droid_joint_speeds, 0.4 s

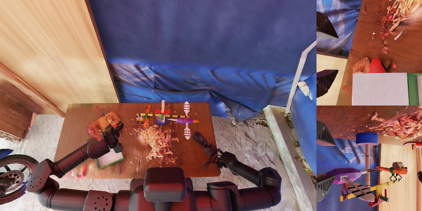R joints -14 -77 69 -99 38 -4 -50, 402 -245 117, 76 65 1, 0 -2 100, 61. L joints -88 85 -97 -135 -55 -7 -65, 455 313 198, 69 10 -72, -26 96 -12, 63. Camera 64 8 1268, 45 1 -90, -1 -100 -1

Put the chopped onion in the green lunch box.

[0.00, 0.00, 0.00, 0.00, 0.00, 0.00, 0.00, 0.43, -0.07, 0.04, 0.05, 0.47, 0.44, -0.38, 0.07, 0.41]
